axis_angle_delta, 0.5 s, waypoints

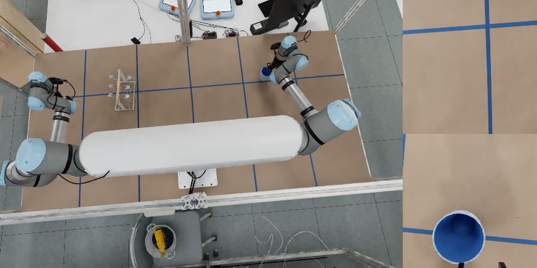R 603 -592 157, -1 0 -100, 9 -100 0, 42. L 453 817 220, -12 10 -99, -6 -99 -10, 88. Camera -160 -26 1645, 23 -2 -97, -9 -100 -1

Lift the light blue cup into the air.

right position: 0.9 1.7 -1.7; rotation: -0.07 -1.00 -0.02 0.6; gripper: 4.2
